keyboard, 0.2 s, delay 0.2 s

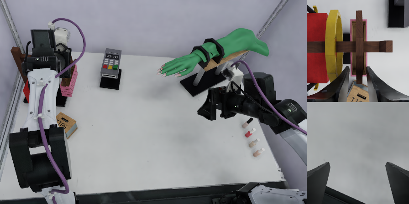R 311 593 433, -43 66 62, 88 18 43, 88. L -211 637 566, 1 63 78, 100 0 -1, 28. Camera 859, 15 80 58, 98 -18 0

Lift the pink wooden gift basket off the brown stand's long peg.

L> r11 s1 x28
